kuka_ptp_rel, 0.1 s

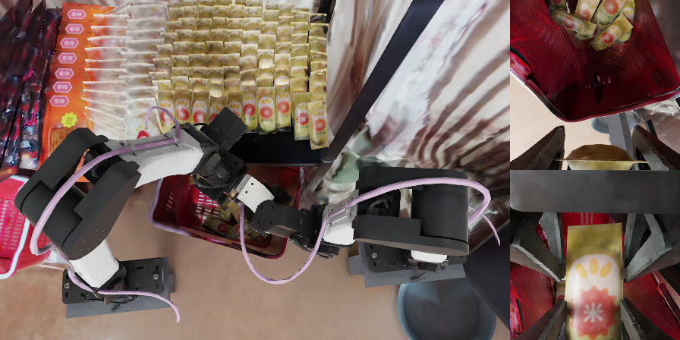R joints 75 111 26 42 22 13, 154 26 -9, 54 56 -63, 76 -64 7, 34. L joints -45 108 51 -29 18 -95, 178 54 -12, -16 -28 -94, 75 -65 6, 46. Camera -25 25 840, 27 -3 -96, -10 -100 0

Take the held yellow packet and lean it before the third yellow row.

R: GRIP(32.0)
L: GRIP(41.2)
